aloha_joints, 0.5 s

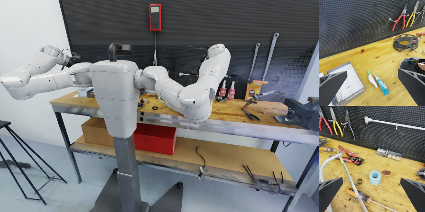R joints 7 50 21 -124 67 49 55, 256 -422 230, 77 29 -57, 36 -93 1, 89. L joints -8 49 -19 -125 -69 48 -58, 260 394 230, 74 -36 -57, -43 -90 1, 90. Camera -686 -395 443, 89 22 -41, 24 -97 0
[-0.143, 0.860, -0.338, -2.188, -1.201, 0.831, -1.004, 1.00, 0.129, 0.866, 0.360, -2.163, 1.172, 0.856, 0.962, 1.00]

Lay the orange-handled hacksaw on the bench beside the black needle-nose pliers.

[-0.143, 0.860, -0.338, -2.188, -1.201, 0.831, -1.004, 1.00, -0.096, 0.830, 0.525, -2.137, 1.234, 0.985, 0.917, 1.00]
